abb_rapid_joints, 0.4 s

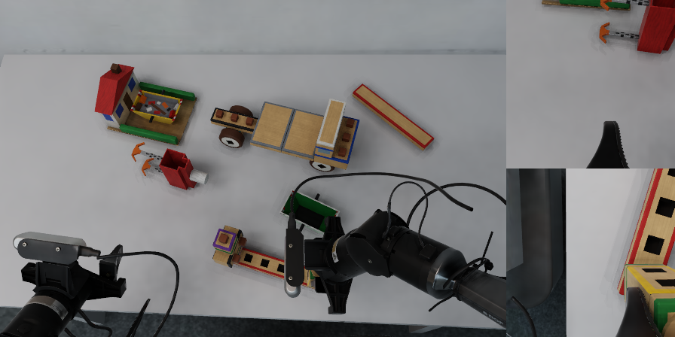R joints 49 83 -46 13 45 -48, 158 -68 90, 2 27 -96, 100 -1 2, 31. L joints -17 22 -20 10 43 -13, 172 275 173, 75 -11 -65, -16 -99 -2, 57. Camera 1 -6 849, 41 6 -91, 1 -100 -6
T_ROB_R: MoveAbsJ [48.8,83.1,-45.8,12.7,45.2,-48.4], vmax, fine, tool0;
T_ROB_R: g_MoveTo 30.9;
T_ROB_L: MoveAbsJ [-16.7,21.7,-19.8,10.1,43.0,-12.6], vmax, fine, tool0;
T_ROB_L: g_MoveTo 57.1;

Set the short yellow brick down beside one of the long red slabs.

T_ROB_R: MoveAbsJ [48.5,83.9,-45.7,13.4,45.3,-48.9], vmax, fine, tool0;
T_ROB_R: g_MoveTo 0.0;
T_ROB_L: g_MoveTo 57.6;
